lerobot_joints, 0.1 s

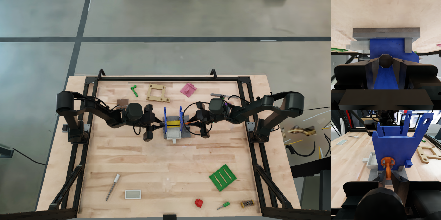R joints -20 91 20 39 -21 -11, 66 -108 64, -5 86 -50, 100 5 -1, 11. L joints 12 104 31 45 8 4, 58 42 63, 3 -89 -46, 100 3 0, 22. Camera -302 28 1027, 42 -1 -91, 0 -100 1
{"right_j1.pos": -20.3, "right_j2.pos": 91.2, "right_j3.pos": 19.7, "right_j4.pos": 39.0, "right_j5.pos": -20.7, "right_j6.pos": -11.4, "right_grip.pos": 14, "left_j1.pos": 11.9, "left_j2.pos": 104.1, "left_j3.pos": 30.6, "left_j4.pos": 45.1, "left_j5.pos": 8.4, "left_j6.pos": 4.4, "left_grip.pos": 27}

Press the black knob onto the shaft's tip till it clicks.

{"right_j1.pos": -20.2, "right_j2.pos": 91.5, "right_j3.pos": 19.9, "right_j4.pos": 39.1, "right_j5.pos": -20.6, "right_j6.pos": -11.3, "right_grip.pos": 30, "left_j1.pos": 11.8, "left_j2.pos": 104.1, "left_j3.pos": 30.7, "left_j4.pos": 45.1, "left_j5.pos": 8.3, "left_j6.pos": 4.3, "left_grip.pos": 44}
